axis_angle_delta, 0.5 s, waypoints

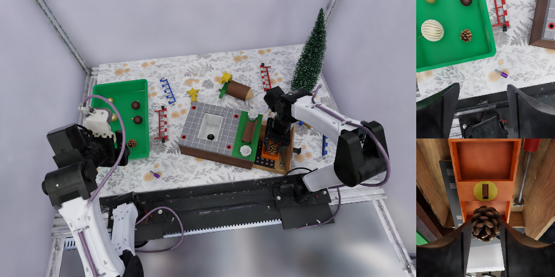R 174 -221 78, -3 2 -100, -35 -94 -1, 36. L 153 301 251, 73 -15 -66, -19 -98 1, 63. Camera -167 44 881, 46 -3 -89, -11 -99 -2

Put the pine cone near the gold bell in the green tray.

right position: 0.7 -0.3 1.8; rotation: 0.50 -0.86 0.09 0.8; gripper: 0.0
left rotation: -0.01 0.01 -1.00 0.1; gripper: 6.4
